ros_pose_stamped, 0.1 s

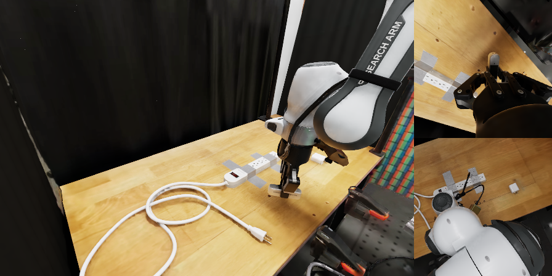R 350 70 62, 1 0 -100, -62 78 -1, 27. Camera 146 543 460, 68 -58 -45, -64 -77 3
pose: {position: {x: 0.3500, y: 0.0695, z: 0.0621}, orientation: {x: -0.328, y: 0.945, z: -0.002, w: 0.004}}
gripper: {position: 0.0275}

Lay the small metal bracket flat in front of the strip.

pose: {position: {x: 0.3465, y: 0.0236, z: 0.0797}, orientation: {x: -0.435, y: 0.900, z: -0.001, w: -0.002}}
gripper: {position: 0.0000}
